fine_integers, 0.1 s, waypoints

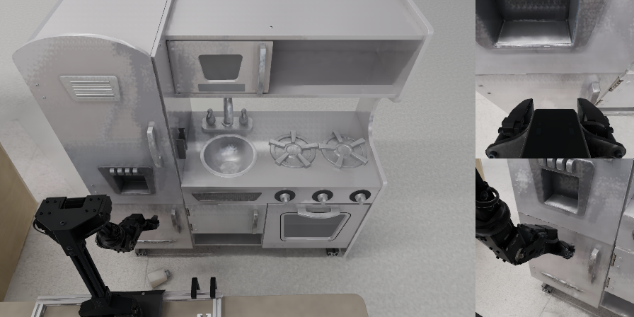R 271 2 -79, 77 -3 -64, -4 -100 0, 56. Camera -205 -245 728, 65 -2 -76, -2 -100 0
27076,182,-7857,28300,-569,13334,5600

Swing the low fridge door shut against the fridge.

done
